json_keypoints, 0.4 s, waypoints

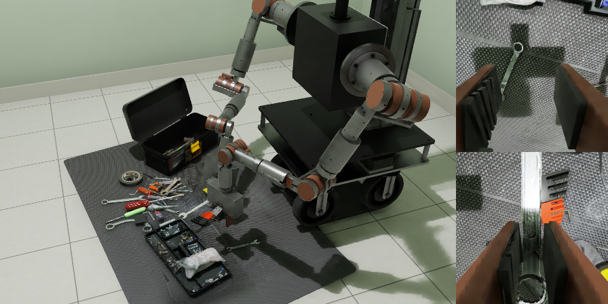R 395 -46 133, 25 11 -96, 39 -92 -1, 13. L 414 121 139, 0 1 -100, 40 -92 0, 36. Camera 871 1412 1381, -28 -78 -56, -94 34 0
{"right": {"points": [364.8, -59.7, 248.4, 388.0, -30.7, 133.1, 401.1, -61.3, 132.8]}, "left": {"points": [413.8, 119.8, 259.5, 425.4, 95.1, 139.3, 403.0, 145.9, 139.6]}}

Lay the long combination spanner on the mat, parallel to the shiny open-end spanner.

{"right": {"points": [369.6, -36.9, 264.9, 388.6, -3.6, 150.7, 403.0, -17.5, 150.8]}, "left": {"points": [447.8, 86.6, 318.5, 469.8, 68.7, 198.6, 427.4, 106.0, 198.5]}}
